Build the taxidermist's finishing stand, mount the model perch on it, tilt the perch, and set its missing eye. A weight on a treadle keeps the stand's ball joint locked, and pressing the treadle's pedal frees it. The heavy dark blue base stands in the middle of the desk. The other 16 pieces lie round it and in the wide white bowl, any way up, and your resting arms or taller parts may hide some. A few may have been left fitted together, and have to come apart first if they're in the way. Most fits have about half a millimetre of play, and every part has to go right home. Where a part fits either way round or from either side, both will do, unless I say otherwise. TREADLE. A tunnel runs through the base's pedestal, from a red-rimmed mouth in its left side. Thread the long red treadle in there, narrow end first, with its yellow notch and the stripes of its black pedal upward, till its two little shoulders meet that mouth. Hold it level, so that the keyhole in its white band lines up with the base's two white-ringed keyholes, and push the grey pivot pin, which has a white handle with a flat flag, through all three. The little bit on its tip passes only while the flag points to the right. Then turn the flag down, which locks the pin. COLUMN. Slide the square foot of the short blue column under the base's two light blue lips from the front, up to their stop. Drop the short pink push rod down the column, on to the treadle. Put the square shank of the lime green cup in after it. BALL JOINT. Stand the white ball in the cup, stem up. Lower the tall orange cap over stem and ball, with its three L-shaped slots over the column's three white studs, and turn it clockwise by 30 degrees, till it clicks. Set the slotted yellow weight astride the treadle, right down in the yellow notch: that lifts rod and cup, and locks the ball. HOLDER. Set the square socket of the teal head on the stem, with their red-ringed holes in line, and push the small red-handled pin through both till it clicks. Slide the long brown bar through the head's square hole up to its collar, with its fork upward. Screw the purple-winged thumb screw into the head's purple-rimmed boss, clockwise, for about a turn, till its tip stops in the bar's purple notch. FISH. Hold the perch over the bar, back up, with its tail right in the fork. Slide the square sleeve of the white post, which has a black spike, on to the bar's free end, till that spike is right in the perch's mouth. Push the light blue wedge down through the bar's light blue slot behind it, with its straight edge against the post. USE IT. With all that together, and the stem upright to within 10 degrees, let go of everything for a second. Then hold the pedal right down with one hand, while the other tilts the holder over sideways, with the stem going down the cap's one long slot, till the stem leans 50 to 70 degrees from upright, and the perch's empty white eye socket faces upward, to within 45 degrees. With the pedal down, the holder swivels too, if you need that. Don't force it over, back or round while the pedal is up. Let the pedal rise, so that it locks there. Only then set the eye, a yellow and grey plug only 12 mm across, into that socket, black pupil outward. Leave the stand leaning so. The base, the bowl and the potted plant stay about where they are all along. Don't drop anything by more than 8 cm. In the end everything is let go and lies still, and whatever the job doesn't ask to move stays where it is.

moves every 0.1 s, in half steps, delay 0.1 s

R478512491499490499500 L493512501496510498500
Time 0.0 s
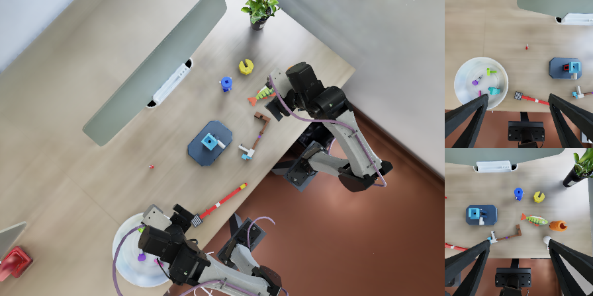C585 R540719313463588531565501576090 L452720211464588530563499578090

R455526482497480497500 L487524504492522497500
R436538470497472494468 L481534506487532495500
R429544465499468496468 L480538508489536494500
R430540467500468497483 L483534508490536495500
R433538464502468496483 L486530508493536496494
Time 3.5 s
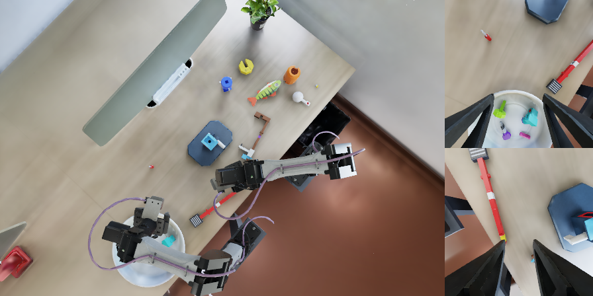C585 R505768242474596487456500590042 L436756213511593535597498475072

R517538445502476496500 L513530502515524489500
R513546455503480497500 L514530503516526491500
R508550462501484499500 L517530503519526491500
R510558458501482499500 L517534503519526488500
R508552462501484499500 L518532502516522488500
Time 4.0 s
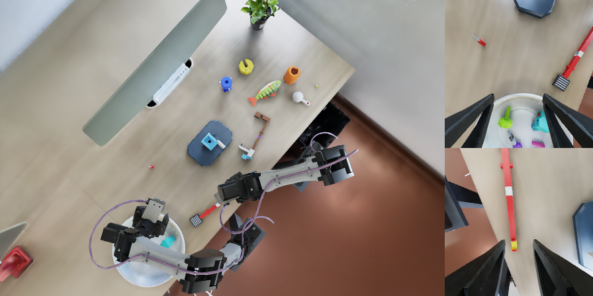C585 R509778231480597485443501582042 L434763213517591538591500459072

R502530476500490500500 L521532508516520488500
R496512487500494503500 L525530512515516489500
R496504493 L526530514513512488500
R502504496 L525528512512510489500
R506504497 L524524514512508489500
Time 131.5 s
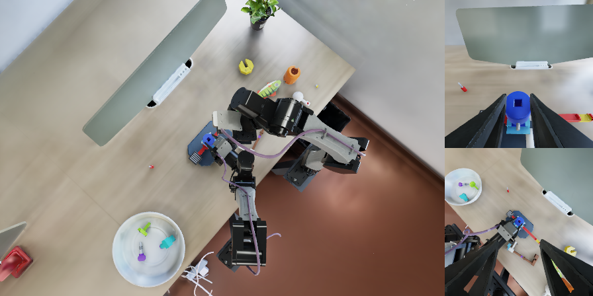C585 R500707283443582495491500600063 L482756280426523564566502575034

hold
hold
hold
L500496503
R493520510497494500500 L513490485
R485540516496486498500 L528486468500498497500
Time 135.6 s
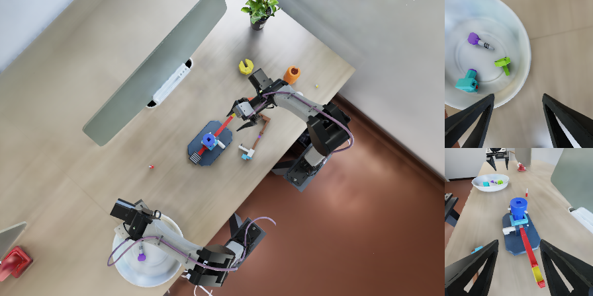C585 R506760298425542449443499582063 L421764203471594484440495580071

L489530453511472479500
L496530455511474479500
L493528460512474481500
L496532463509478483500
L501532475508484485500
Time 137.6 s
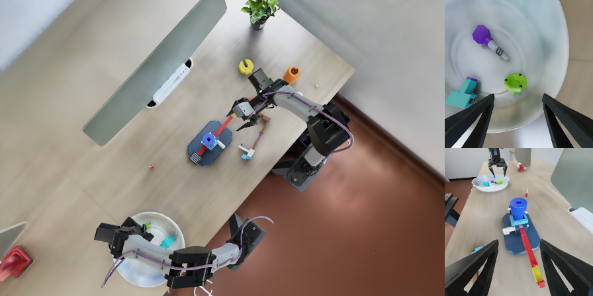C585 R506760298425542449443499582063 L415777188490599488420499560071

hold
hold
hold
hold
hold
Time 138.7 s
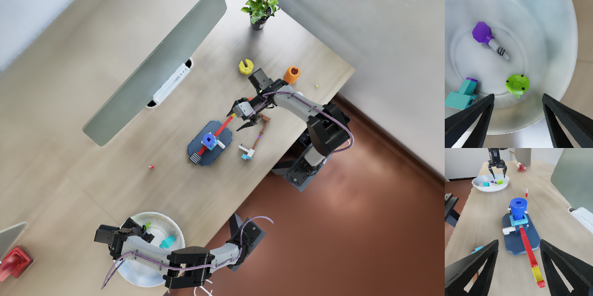C585 R506760298425542449443499582063 L415779187493599490419500558071

L500534497
L501532501
L504536502
L506538500
L504536499
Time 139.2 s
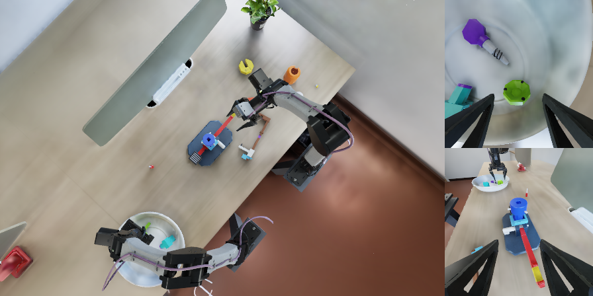C585 R506760298425542449443499582063 L415783186493599492418499558071

L504534499
L503532497
L506526497
L507520496
L509518497
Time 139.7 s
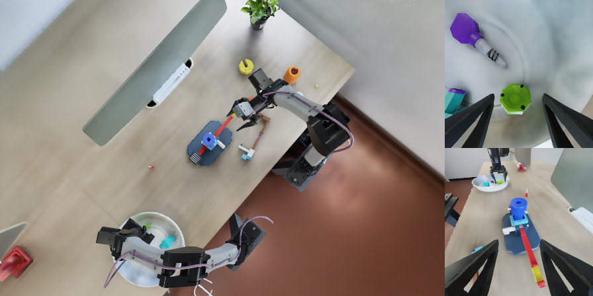C585 R506760298425542449443499582063 L414787186493599492419499558071

L509516497
L509516497
L509514497
L506512497
L501506499
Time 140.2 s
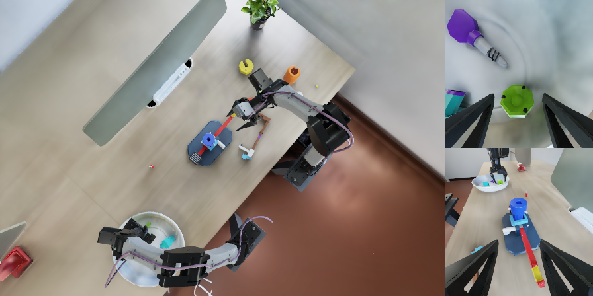C585 R506760298425542449443499582063 L415788186494600492419500559071

L500504500
hold
hold
hold
L501500499500500500460
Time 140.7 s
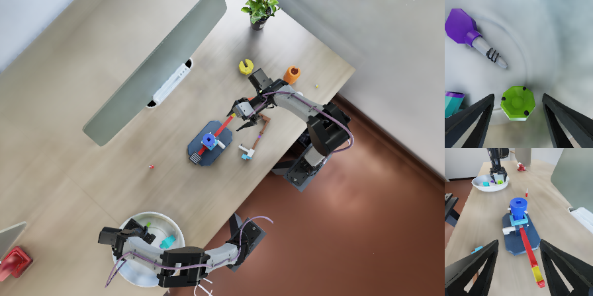C585 R506760298425542449443499582063 L415789186494600492420500559071

L501500499500500500460
L500500500500500500460
L500500500500500500460
L500500500500500500460
L500500500500500500460
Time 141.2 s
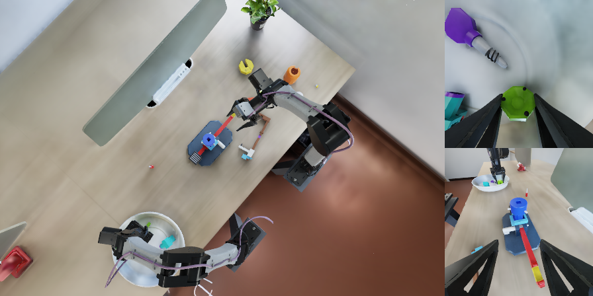C585 R506760298425542449443499582063 L415789186494600492420500560044

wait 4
L500480500
L500462500
L505434523497510506490
L507404546493522512490
L508386570489534524490
L510378587488542531490
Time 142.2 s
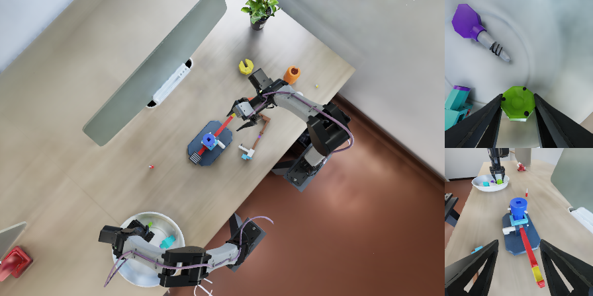C585 R506760298425542449443499582063 L417785189495599491423501563044

L517386585486544532490
L529406575485542531490
L535420566482542531490
L535422566485542533490
L533416568486542538490
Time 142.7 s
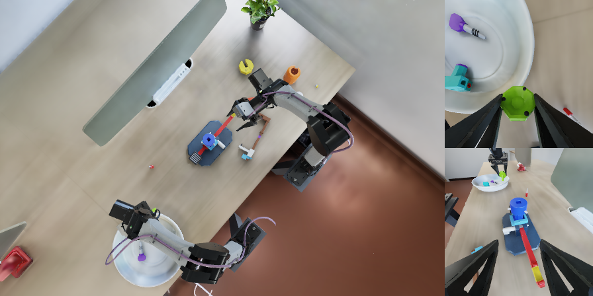C585 R506760298425542449443499582063 L425769208476596489448496585044

L532412569490542542490
L530414565491538544490
L530418562493538542490
L517432544495526535490
L517436544497526535490
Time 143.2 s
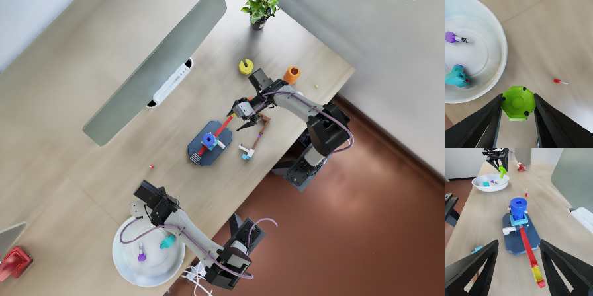C585 R506760298425542449443499582063 L434759221457590495475494597044

L521436552499528537490
L517442542500524533490
L519436553502526537490
L519434559504528540490
L511444544503522535490
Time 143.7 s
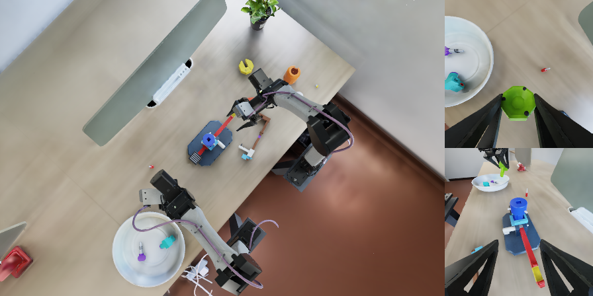C585 R506760298425542449443499582063 L440755229446584501492494600044

L518442557506526536490
L516440564507526540490
L511444553509520536490
L519442564512524536490
L517440569514524539490
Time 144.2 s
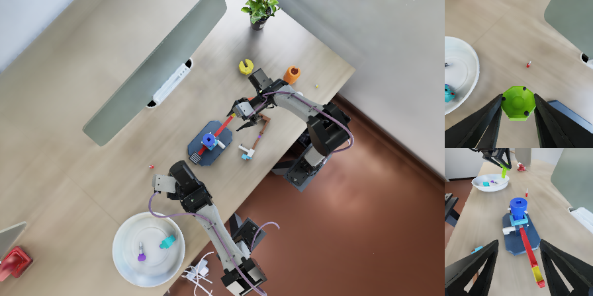C585 R506760298425542449443499582063 L447752240437577511513496599044

L514442558513520537490
L522442570516524537490
L521440576517524539490
L520440571517520536490
L527440576520522536490
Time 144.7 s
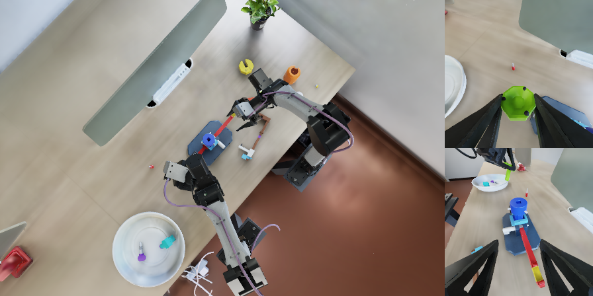C585 R506760298425542449443499582063 L453751251430567524531498595044

L530442579521520538490
L531450575520520536490
L538452576521520535490
L544454576521520535490
L542454568522518532490
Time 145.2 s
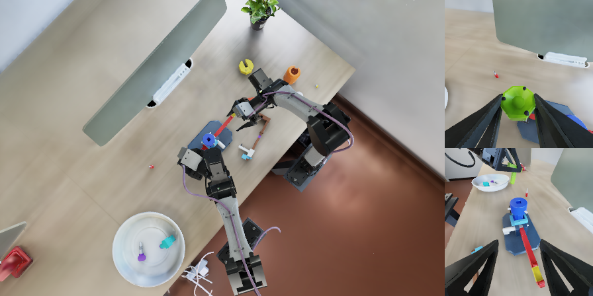C585 R506760298425542449443499582063 L462749265426553541549500587044

L549452567523518530490
L552450564526516531490
L538450549523510525490
L538454544523510522490
L537454537523508519490
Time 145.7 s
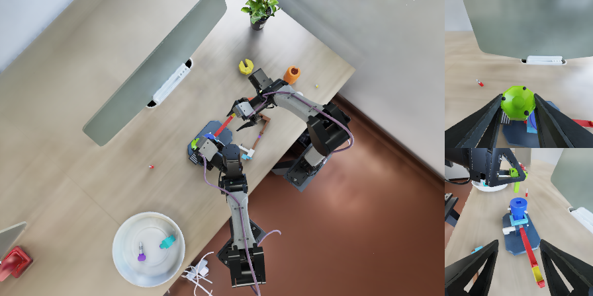C585 R506760298425542449443499582063 L472748275427542553560503580044

L533458532522506518490
L536464530522506515490
L530466524521504513490
L528466521519504512490
L523466519520502509490
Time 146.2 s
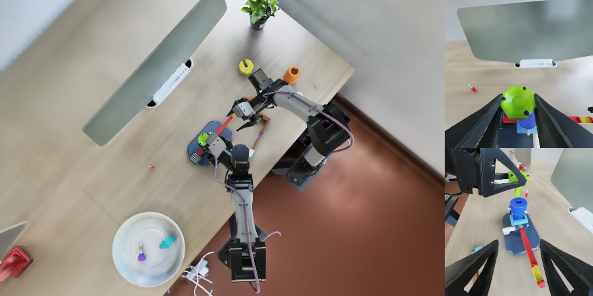C585 R506760298425542449443499582063 L478748279427534560565505576044

L514470515518500508490
L508476509517498506490
L507484507515498505490
L507486507515498505490
L508486509517500503490
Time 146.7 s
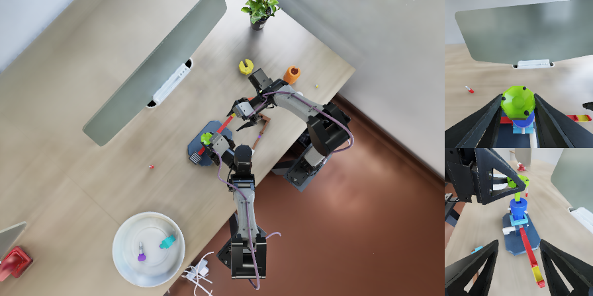C585 R506760298425542449443499582063 L480749280427531561566505575044

L507484507514500503490
L507484507513500502490
L507484507510500502490
L508484506508500500490
L508484506507500502490
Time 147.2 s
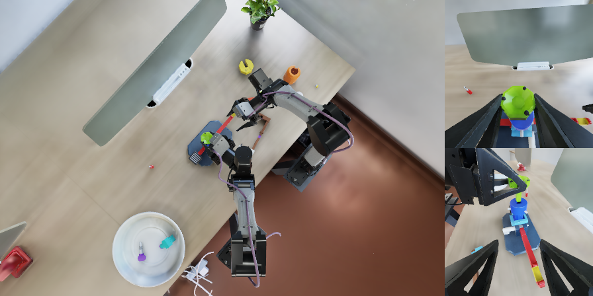C585 R506760298425542449443499582063 L480749281427528562565504576044

L508484506507500502490
L507484504508500500490
L503484503508500500490
L500486503507498502490
L499488501
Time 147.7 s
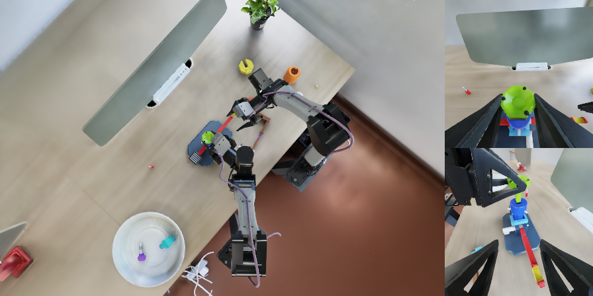C585 R506760298425542449443499582063 L481748281427527563566502575044

L500492500
L500496500
hold
hold
hold
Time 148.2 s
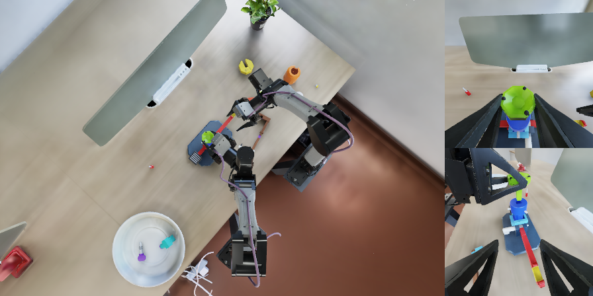C585 R506760298425542449443499582063 L481747281426525563565501576044

hold
L501504499
L501510499503500500490
L500514497
L500514497
L500514500
L500510500
L500512500
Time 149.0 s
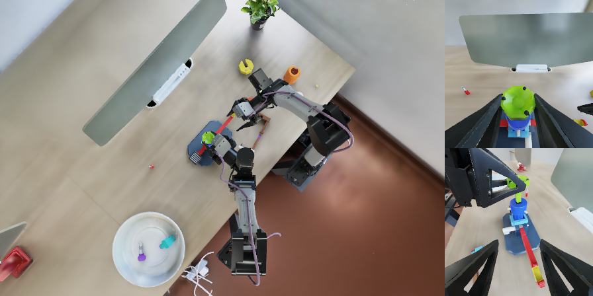C585 R506760298425542449443499582063 L481749281426524563565500576044

L500512500
L500510500
L500508500
L500506500
L500506500
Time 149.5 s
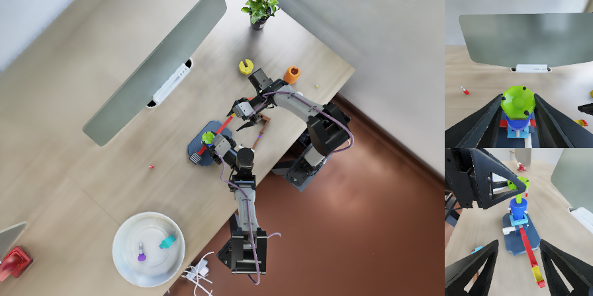C585 R506760298425542449443499582063 L481749281426524563565500576044

L500508500
L500506500
L499506499
hold
hold
hold
L497502500
L497502500
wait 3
L500506500500500500509
L501508501
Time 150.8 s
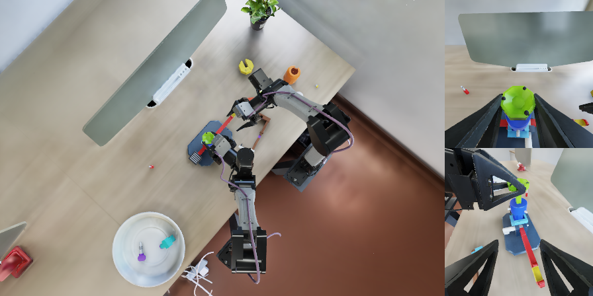C585 R506760298425542449443499582063 L481750281426524563565500576044

L501512501
L500512500
L500510500
L499510501
L499512501
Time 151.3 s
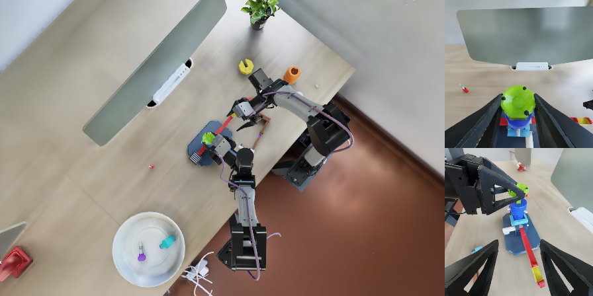C585 R506760298425542449443499582063 L481753281426525563565501576044

L499512501
L500512500
L500510500
L500512500
L499514501
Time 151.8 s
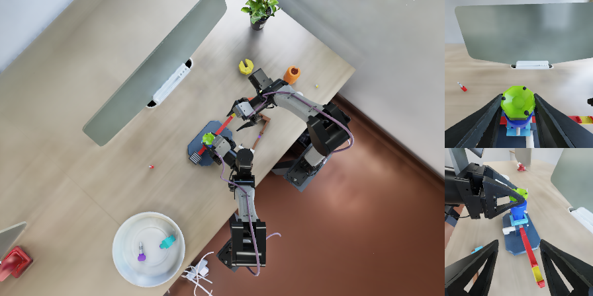C585 R506760298425542449443499582063 L481756281426525563565501576044

L499510501
L500504500
hold
hold
hold
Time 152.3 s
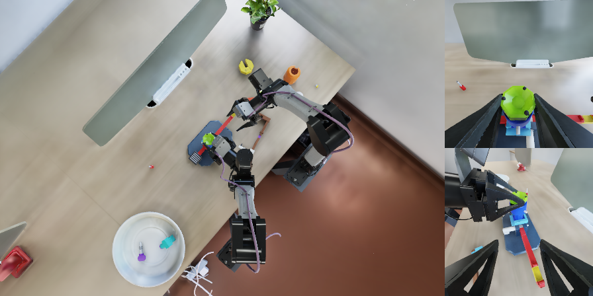C585 R506760298425542449443499582063 L481758281426524563565501576044

L501498501500500500524
L501498501500500500524
L500498500500500500513
hold
hold
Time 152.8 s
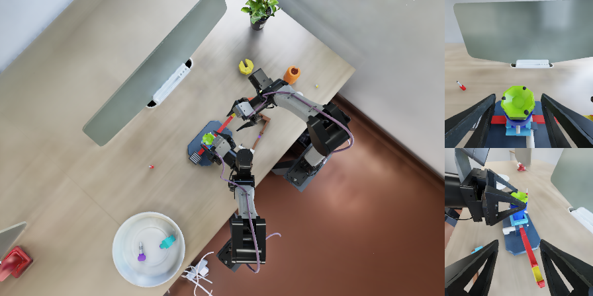C585 R506760298425542449443499582063 L481758281426525563565501576067

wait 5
R522500515499508499500 L520492487
R543500528500516497500 L541484473497502500500
R565500538502522496485 L535474473489506500500
R584498540502526496485 L520464481482510498500
R585492533504526496492 L500466489476512498500
R586492524504524496491 L496472496472516496500
R589496516503524494491 L494472500469518496500
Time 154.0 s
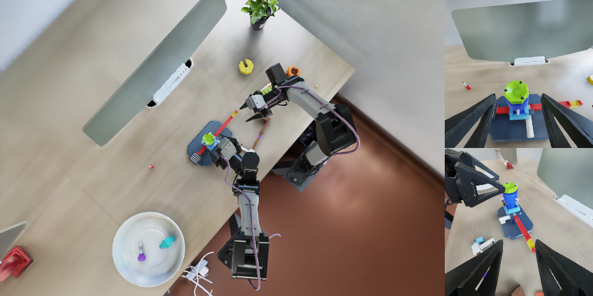C585 R520760308418544464459500591045 L486752277431531565570508571067

R592498513502526493495 L496472498469522496500
R566500501500518494500 L500480500475518496500
R565500499500518494500 L502480493476518495500
R572504501500522494500 L502478490475520493500
R583506501500526494500 L498468486473522492500
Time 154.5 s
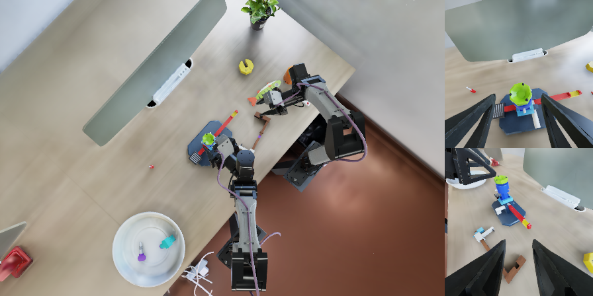C585 R534760312414546478475501597041 L485749276438544565577518561067

R592508507500530494500 L498462483473524492495
R588512506500528494500 L501466480472526491495
R582514503497526494500 L505476476471526489500
R579520503497526494500 L505484473472528488500
R579522506499526496500 L507486472474528486500
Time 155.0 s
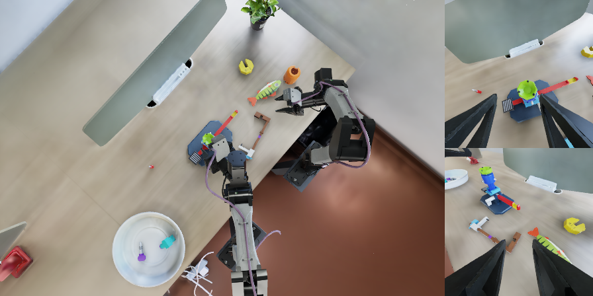C585 R551762317413549497497501600041 L484744273447555565584522550063

R579528506496526496500 L508486471475528485500
R554522499494516497500 L511484482483522488500
R550528497493516498500 L512484483485522487500
R558532501493518498500 L509486483485524484500
R571538505493522498500 L505484479484526482500
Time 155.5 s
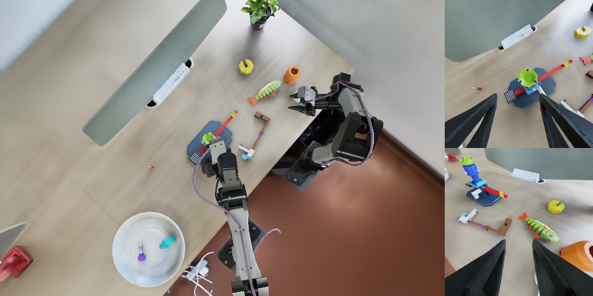C585 R565766321414550512514500599041 L483744269460568561591521535063

R579542506494524500500 L505480479485530478500
R576542505496522498500 L509484478485534475500
R562534505500518497500 L513488482487530477500
R563534506502518496500 L521488478488534473500
R569534507502518496500 L523488475488538467500
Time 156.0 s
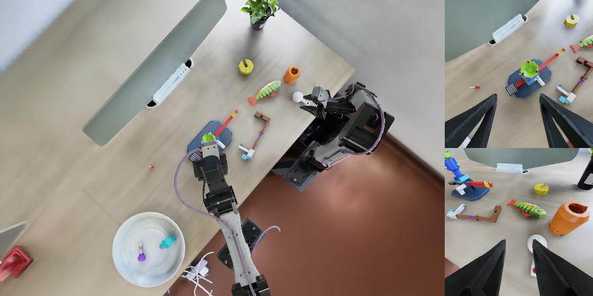C585 R579774323417550525531505595041 L481741264476577559597514521063

R552528503502512496500 L520490481491530473500
R550528500502512496500 L522492491495522480500
R542526499503510497500 L524496497498516486500
R535524497501510499500 L518494499499510490500
R535526497500510497500 L513490505502508493500
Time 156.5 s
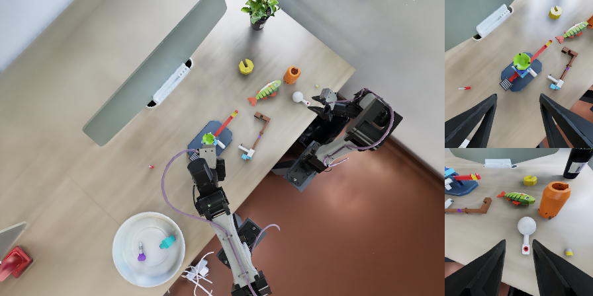C585 R591780324421551535543505590041 L483742261493582556600503508063

R528524498500508497500 L508488506503504494500
R526524498500508497500 L505490506
R519520496499508499500 L503494503
R506516500
R494514500
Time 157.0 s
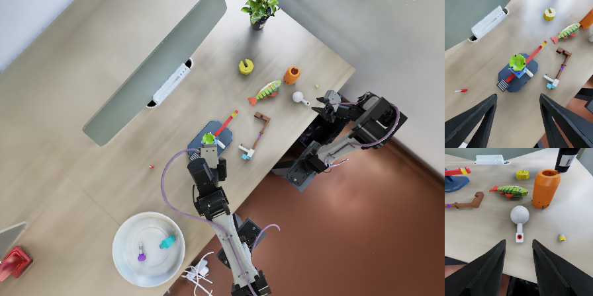C585 R595783325424551539547502588041 L484740262496582557600501506063

R486516500
R482516498
R477516499
R479512498
R483508497
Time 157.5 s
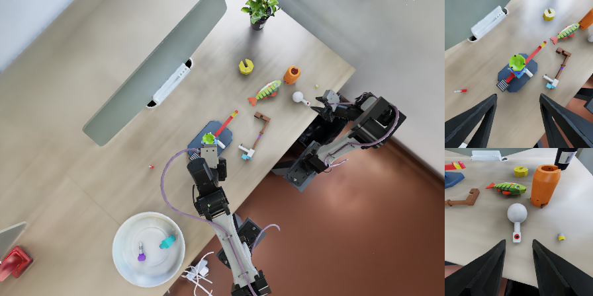C585 R594785326425553540548502588041 L484740262496582557600500506063

R487504495
R489502494497500506500
R488502493497500506500
R488500493497500506500
R489500494497500506500
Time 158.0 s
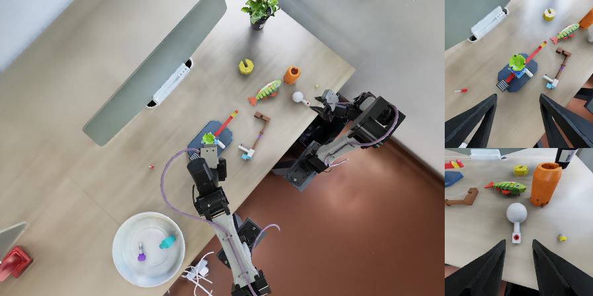C585 R594786326425553540548502588041 L484740262496582557600500506063

R492500497
R496498498
R496498498
hold
hold
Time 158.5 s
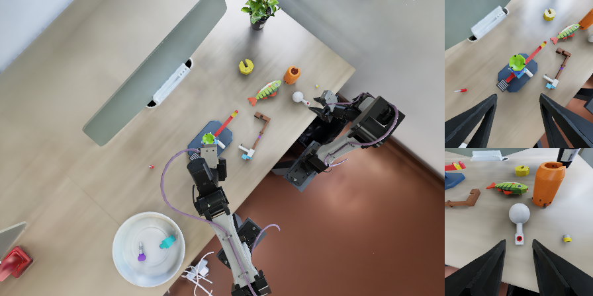C585 R593786325424552539548504588041 L484740262496582557600500506063

hold
hold
R487508507501500501500
R475514515503500503500
R472518520
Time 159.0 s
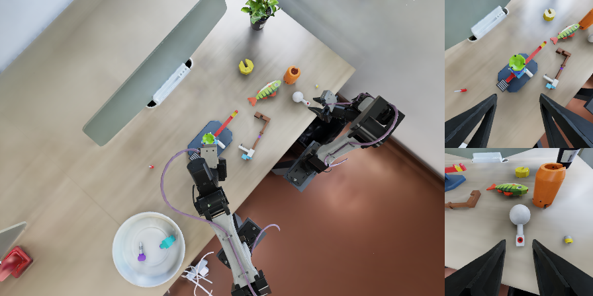C585 R591786325423551539548505588041 L484740262496582557600500506063

R487514521506502500500
R495512524507504499500
R496512523507504499500
R492512521506502497500
R492510518506502497500
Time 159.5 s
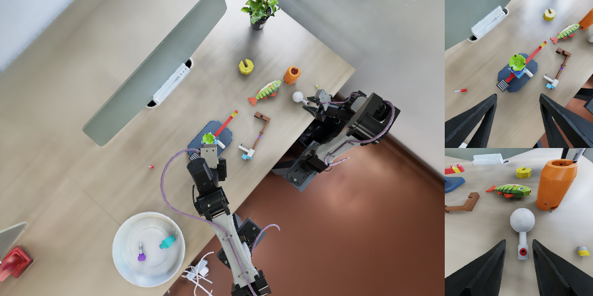C585 R586789327422549539547506588041 L484740262496582557600500506063

R494510520506502497500
R495510518506502497500
R497508520507502496500
R499506517507502496500
R504502516506502495500
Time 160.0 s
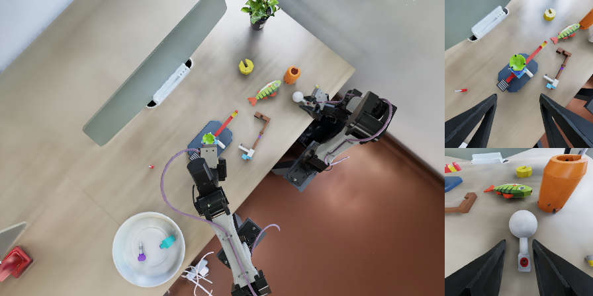C585 R583791328422549539548506588041 L484740262496582557600500506063

R507500513504502496500
R507500510506500497500
R507500510506500497500
R507500510507500496500
R507498510507500496500
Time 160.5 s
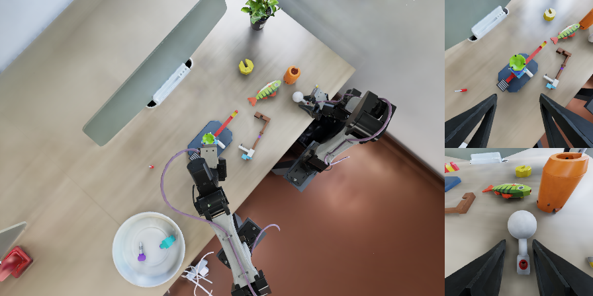C585 R583792329423549540548506587041 L484740262496582557600500506063

R505498509504500496500
R504498504
R503498503
R503498503
R503498503
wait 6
R500498500500500500460
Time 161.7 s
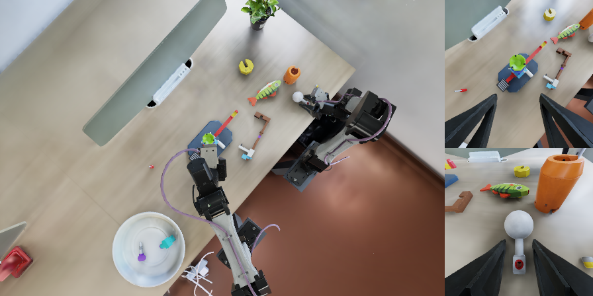C585 R584792330423550540548504587041 L484740262496582557600500506063

R500498500500500500460
R500498500500500500482
R500498500500500500485
R500498500500500500485
R500500500500500500485
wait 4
R500500500500500500526
R500500500500500500526
